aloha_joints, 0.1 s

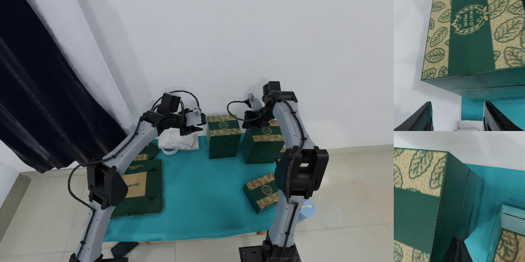R joints -7 119 117 -70 -25 -11, 471 -293 192, 32 40 -86, 20 -92 -35, 0. L joints -33 138 136 -39 28 54, 489 -97 202, 31 -75 -59, -91 -4 -42, 44. Camera -46 -63 833, 62 -2 -78, -7 -100 -3
[-0.570, 2.410, 2.365, -0.679, 0.486, 0.934, 0.45, -0.122, 2.083, 2.044, -1.221, -0.443, -0.189, 0.00]

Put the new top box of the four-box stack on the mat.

[-0.574, 2.410, 2.327, -0.683, 0.510, 0.957, 0.45, -0.121, 2.074, 2.060, -1.204, -0.418, -0.177, 0.00]
